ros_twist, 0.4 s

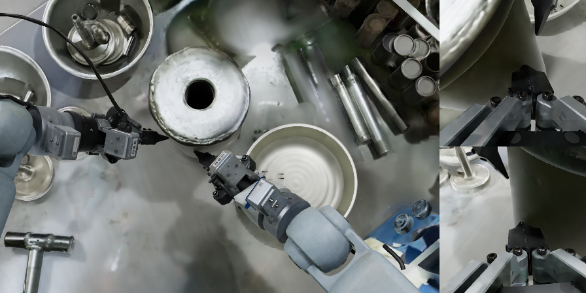R 406 -29 123, 61 53 -58, 66 -75 1, 0. L 442 24 143, -5 -75 -65, -89 34 -32, 0. Camera 256 -44 1160, 15 -3 -99, -17 -99 0

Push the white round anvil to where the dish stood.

right_twist: {linear: {x: 0.031, y: -0.020, z: 0.003}, angular: {x: -0.02, y: -0.04, z: -0.04}}
right_gripper: {position: 0.000}
left_twist: {linear: {x: 0.012, y: -0.022, z: 0.004}, angular: {x: 0.00, y: 0.00, z: 0.00}}
left_gripper: {position: 0.000}
